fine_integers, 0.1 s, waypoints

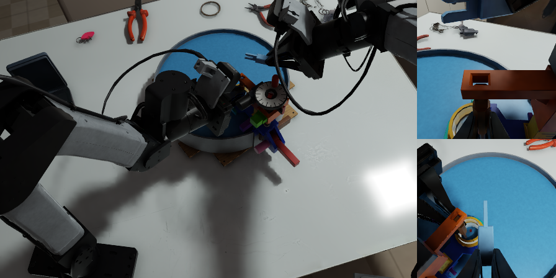R 373 -21 188, 11 78 -62, 99 -12 4, 11. L 339 42 120, 69 -64 -32, -68 -73 -1, 11. Camera -88 -1 737, 46 12 -88, 13 -99 -7
37326,-2104,18849,-17899,-16214,-9060,1085,33948,4247,11957,21016,-8392,15059,1064

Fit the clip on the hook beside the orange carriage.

37331,-2101,18942,-17860,-16291,-9099,0,33990,4038,12355,21007,-8353,15243,0
